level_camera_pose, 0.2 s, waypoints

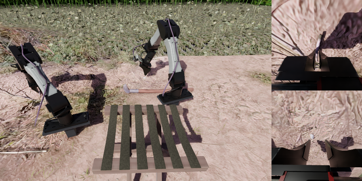R 76 572 1047, -45 89 6, -5 -9 100, 55. L -726 613 828, -21 93 30, 84 1 55, 10. Camera 623, 0 59 81, 100 0 0
R519643512455589506495491600055 L318653457479593530584501555010

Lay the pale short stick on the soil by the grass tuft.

R518649507457590498493498600041 L318653457479593530584501555008
